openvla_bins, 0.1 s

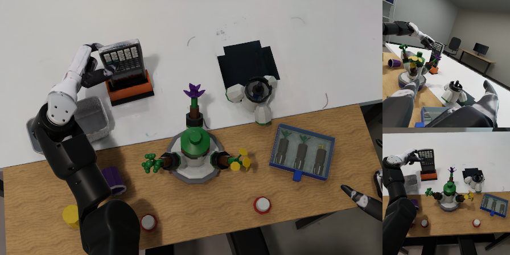R 319 77 808, -83 -54 15, 54 -84 -4, 92, tips 1 72 171, 2 176 175, -12 94 122, -29 102 125, -46 105 121. L -170 -150 946, 80 -13 59, -34 -90 27, 21, tips -2 108 157, -3 155 162, 11 110 106, 31 106 108, 49 108 108. Camera 1005, 0 -35 -94

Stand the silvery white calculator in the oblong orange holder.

128 128 128 128 128 128 255 128 128 128 128 128 128 128 128 128 128 128 128 128 128 128 128 129 132 128 128 128 0 128 128 128 128 128 128 128 128 128 128 128 128 128 128 128
